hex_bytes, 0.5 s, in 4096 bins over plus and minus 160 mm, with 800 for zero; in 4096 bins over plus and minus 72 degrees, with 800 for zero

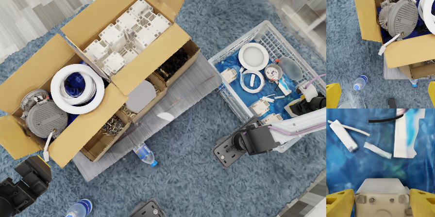R 598 909 200, -18 94 30, 81 -3 58, 60. L -299 436 -66, -29 88 36, 80 2 60, 94. Camera 996, 0 98 18, 100 0 0

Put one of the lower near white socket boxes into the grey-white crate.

7FF7FF8047FF7FC7FFCAF800800800800800800000
